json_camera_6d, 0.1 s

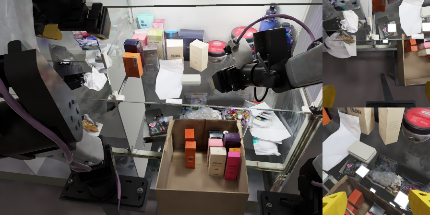R 191 -94 714, -36 -12 93, 88 -38 29, 64. L -175 -156 524, 14 29 95, 99 5 -16, 94. Camera 552, -8 -70 -71
{"right": {"position": [0.191, -0.094, 0.714], "rotation": [-0.318, -0.918, -0.238, 0.877, -0.380, 0.294], "gripper": 0.064}, "left": {"position": [-0.175, -0.156, 0.524], "rotation": [0.091, -0.957, 0.275, 0.986, 0.048, -0.160], "gripper": 0.094}}

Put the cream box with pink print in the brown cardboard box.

{"right": {"position": [0.195, -0.126, 0.731], "rotation": [-0.327, -0.906, -0.268, 0.861, -0.403, 0.310], "gripper": 0.066}, "left": {"position": [-0.175, -0.156, 0.523], "rotation": [0.091, -0.957, 0.275, 0.986, 0.048, -0.160], "gripper": 0.094}}
